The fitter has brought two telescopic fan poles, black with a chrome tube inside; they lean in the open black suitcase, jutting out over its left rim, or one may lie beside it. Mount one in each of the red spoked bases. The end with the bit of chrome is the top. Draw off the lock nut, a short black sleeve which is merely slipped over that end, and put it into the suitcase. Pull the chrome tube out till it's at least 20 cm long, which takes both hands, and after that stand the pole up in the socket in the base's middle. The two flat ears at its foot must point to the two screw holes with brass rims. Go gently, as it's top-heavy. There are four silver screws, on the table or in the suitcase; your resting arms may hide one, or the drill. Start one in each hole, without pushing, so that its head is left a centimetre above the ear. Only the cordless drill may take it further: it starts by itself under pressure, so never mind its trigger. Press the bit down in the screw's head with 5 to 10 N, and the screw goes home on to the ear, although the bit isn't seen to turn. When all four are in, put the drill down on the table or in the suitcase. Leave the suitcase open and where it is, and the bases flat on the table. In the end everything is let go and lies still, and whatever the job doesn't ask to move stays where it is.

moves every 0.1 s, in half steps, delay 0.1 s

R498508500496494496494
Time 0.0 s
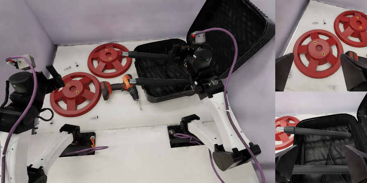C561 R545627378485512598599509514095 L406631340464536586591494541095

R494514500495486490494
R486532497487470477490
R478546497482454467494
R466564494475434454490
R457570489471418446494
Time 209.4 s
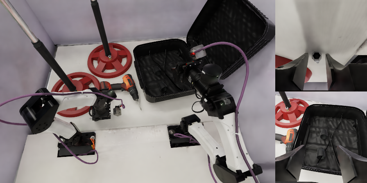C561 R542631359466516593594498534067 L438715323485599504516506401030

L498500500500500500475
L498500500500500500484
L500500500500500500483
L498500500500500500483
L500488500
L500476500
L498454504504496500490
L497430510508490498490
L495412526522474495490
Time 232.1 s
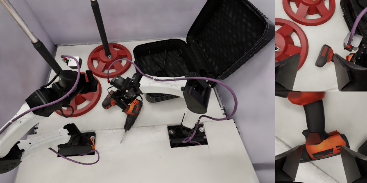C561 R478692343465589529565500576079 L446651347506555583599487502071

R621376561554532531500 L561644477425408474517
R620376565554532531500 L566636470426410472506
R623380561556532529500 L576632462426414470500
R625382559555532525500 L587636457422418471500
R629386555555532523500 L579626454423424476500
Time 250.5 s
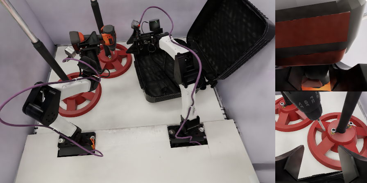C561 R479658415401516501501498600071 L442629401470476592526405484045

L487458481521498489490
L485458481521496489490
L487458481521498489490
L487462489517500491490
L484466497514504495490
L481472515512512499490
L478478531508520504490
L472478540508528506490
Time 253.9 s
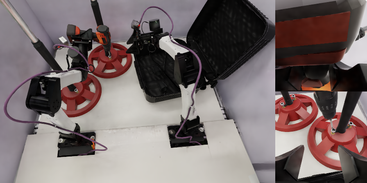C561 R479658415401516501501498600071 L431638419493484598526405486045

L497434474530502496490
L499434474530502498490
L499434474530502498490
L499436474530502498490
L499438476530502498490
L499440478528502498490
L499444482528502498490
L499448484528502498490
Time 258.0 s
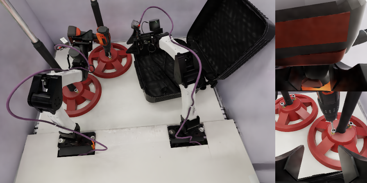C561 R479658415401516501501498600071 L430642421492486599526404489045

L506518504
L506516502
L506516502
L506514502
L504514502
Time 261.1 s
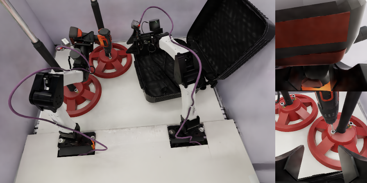C561 R479658415401516501501499600071 L432644421495485599528405487045

L487420481529494490490
L487420481529494490490
L487418481529494490490
L487420481529494490490
L487420481529496490490
L489420481529496490490
L489422481529498492490
L491422481529498492490
L493422480529500492490
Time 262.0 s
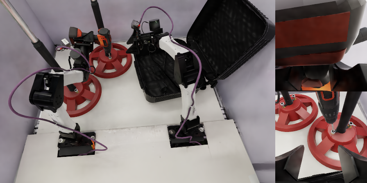C561 R479658415401516501501499600071 L431644421493485599528405487045

L495426482524500493490
L495432484520500493490
L497426484518500495490
L499420482516500495490
L501406478518502497490
L503392474522504497490
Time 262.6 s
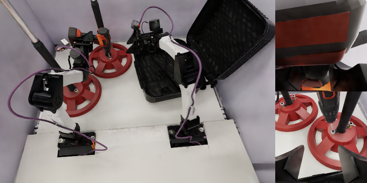C561 R479658415401516501501499600071 L430644421491487599527404490045

L505390474524504497490
L505392474526504497490
L505394476530504496490
L505390476534504494490
L507384476538504494490
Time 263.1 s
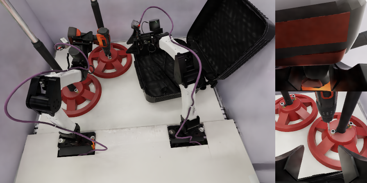C561 R479658415401516501501499600071 L430644421490494599529404497045

L505378474541504492490
L507376474541506492490
L507374474541506492490
L507376474541506492490
L507386476541506492490
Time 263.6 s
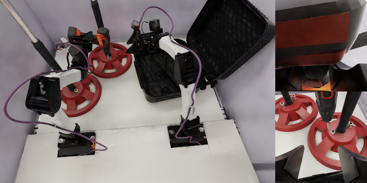C561 R479658415401516501501499600071 L430643421490494599529404497045

L505404478537506492490
L505432482530504494490
L503454488526502494490
L501462490524502495490
L499462490524500495490
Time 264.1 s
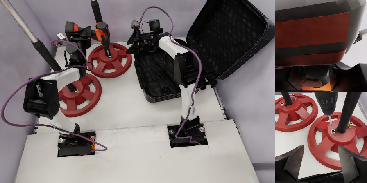C561 R479658415401516501501499600071 L431634419492488599528405490045

L497460490524500495490
L495460490524500495490
L495460490524500495490
R504490508500508498500 L495454486524498495490
R505482516500518498500 L497450484524498495490
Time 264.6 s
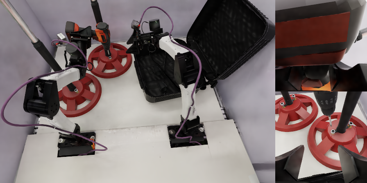C561 R479658415401516501501499600071 L431634419493488599528404490045

R510468531498532496500 L493444482520498497490
R514452543500546496500 L491440477518498499490
R517430553504554496500 L485436477512498501490
R519418557508560496500 L479426475510496503490
R519418559508562498500 L470410472512494503490
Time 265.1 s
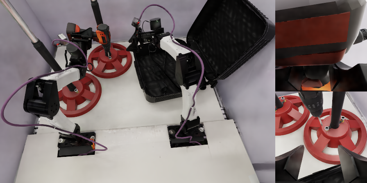C561 R481655419404520518518503598071 L432638420493494600529404496045

R519424559506562498500 L464390470514494503490
R515428559504562498500 L449374473518488503490
R507442545504546498500 L455366475526488501490
R509432545506548498500 L451368479524486503490
R513424545508550498500 L443380483518480503490
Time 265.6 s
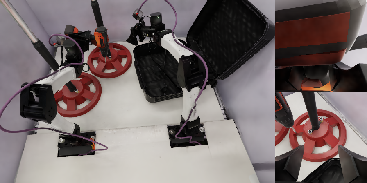C561 R483648429414524546547502588071 L428640419491509599531406511045

R517416549506556498500 L429392486510474505490
R515418545508552498500 L412402491506464502490
R514428539508546500500 L400408494504454500490
R512456529504534500500 L396412500506446498490
R509478521502526500500 L400416504508442496490
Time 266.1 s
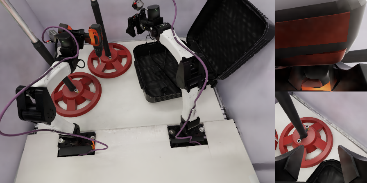C561 R485638435427524565566499575071 L421638419482520596531408525045

R503482516502516500500 L407426515510440495490
R499482512504512500500 L412440525510438493490
R495480510506508502500 L419462541511436491490
R491482510506506502500 L425484550507436490490
R491482510506506502500 L438492561511442489490
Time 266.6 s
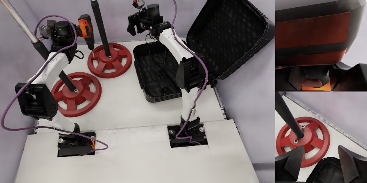C561 R487637437434526570572500569071 L407631424453525584519409538045

R491482510506504502500 L452488569517448489490
R493488510506502502500 L471470578529466488490
R498500508 L485452583541478488490
R500508508 L489442555541486490490
R500508506 L495428556547498491490
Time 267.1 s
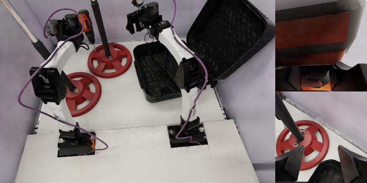C561 R486634437435524572574498568071 L403638439440529574506409541045

R500506504 L501414558553508489490
L501402552553508491490
L511402555555514489490
L507408546551514489490
R502504498 L504410540547514489490
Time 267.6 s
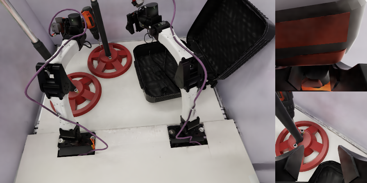C561 R485634438435523572574498568071 L407640448448527581504406533045

R502506498 L502416532545512491490
R502506498 L503418524541508490490
R502504498 L501416518541504492490
L499416512538502494490
L498416508536498496490
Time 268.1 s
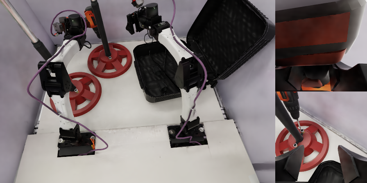C561 R485635438435523572574498568071 L410643452457527586502405531045

L496416504536496496490
L494420502534494496490
L490426501532494498490
L490426501532494498490
L490426501532494498490
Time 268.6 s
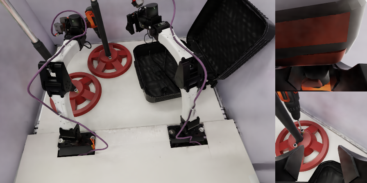C561 R485635438435523572574498568071 L410643453459528587501405531045

L490426501532494498490
L488426501532494498490
L490426501532494498490
L490426501532494498490
L490426501532494498490
L490426501532494498490
L490430501530494498490
L492432502528496498490
L496436504528498498490
L498440506528498498490
L500442506526500497490
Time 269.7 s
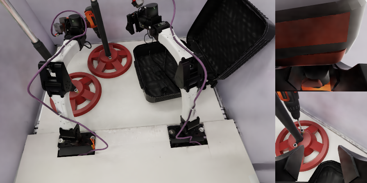C561 R485635438435523572574498568071 L409643453457527586501405531045

L500446508526500497490
L500448508526500499490
L499450510524500499490
L497454512524498499490
L495458512524498499490
L495460514522498499490
L495464516522498499490
L495464516522498499490
L495466516522498499490
L495466516522498499490
L495464516522500499490
L495466516522500499490
L497464516522500499490
L501464516522500499490
L499458514524500499490
L499448512524500499490
L500440508526500499490
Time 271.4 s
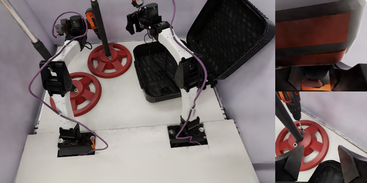C561 R485635438435524572574499568071 L409646453457529585500405532045

L500440508526500499490
L500450508522500501490
L500460508518500501490
L500472506512500501490
L498480506508500500490
L498482506508500500490
L498488506506500502490
L498494504504500502490
L498500504502500502490
L498502504
L500506506500500502490
L500510506
L500514508
L500516508498500502490
L500516508
L500516508
L500516508
L502516508
L502514508
L502514508
L502514506
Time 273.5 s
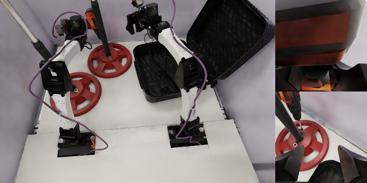C561 R485635438435524572574499568071 L409646454457529585499405532045

L502510504
hold
L498492500
L498490498
L500490498
L502490498
L500494498
L498498498
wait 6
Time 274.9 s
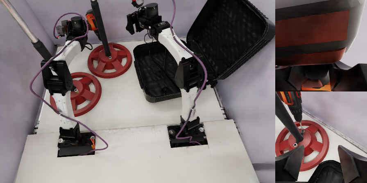C561 R485635438435524572574498568071 L409649455457530585500406534045

hold
hold
hold
L500496498
hold
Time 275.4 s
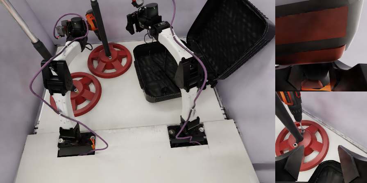C561 R485635438435524572574498568071 L409649455456529585500405532045

L500496498
L500464502512500501490
L502428508524500499490
L502418508530500498490
L501410510534500498490
L502412508534500498490
L500412508532500496490
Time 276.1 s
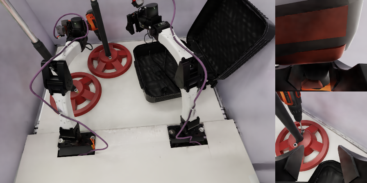C561 R485635438435524572574498568071 L409649455457528586502405532045

L500418508530500494490
L500424508530500494490
L500424508531500492490
L500424508531500492490
L498424506531498492490
L500424506529498492490
L498424508529498492490
L498424506528500494490
L498426506528500494490
L498426506528500494490
L498430506524500493490
L498434506520498493490
L498428504518498495490
L496420504516498495490
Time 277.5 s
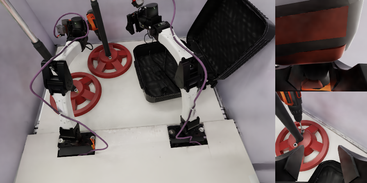C561 R485635438435524572574498568071 L410648455457529586503406533045

L496410506520498495490
L494400506522498495490
L494402508526498496490
L496408508526500496490
L498422508526500496490
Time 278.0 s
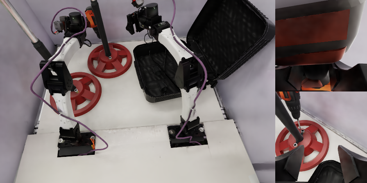C561 R485635438435524572574498568071 L409643455456530585503406535045

L500436508524500495490
L502440508522500495490
L502440508524500495490
L502436508524500495490
L501434510526500496490
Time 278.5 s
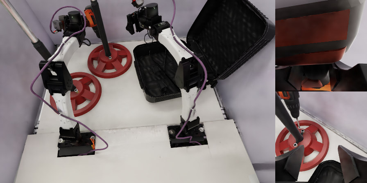C561 R485635438435524572574498568071 L409642455456531584503407535045

L501434510526500496490
L501436510526500496490
L501448510524500495490
L502458508522500495490
L502462508520500495490
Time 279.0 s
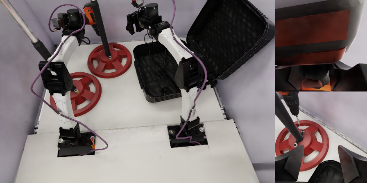C561 R485635438435524572574498568071 L409638455456529585502406533045

L502464508520500497490
L502464508520500497490
L502464508520500497490
L502464508520500499490
L501460510520500499490
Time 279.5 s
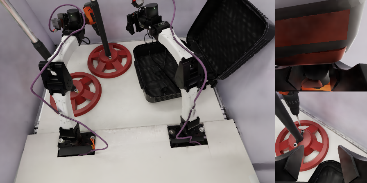C561 R485635438435524572574498568071 L409638455456529585501405532045

L499454514518500499490
L491444510518494501490
L484432505518490501490
L473420488518478505490
L462418470518466507490
L455420447513456511490
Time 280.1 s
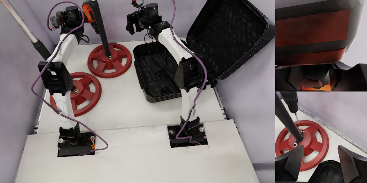C561 R485635438435524572574498568071 L407634454453529584500406533045

L448422425511452513490
L464420430511462511490
L475398416515468511490
L478382403515474511490
L481386409515478511490
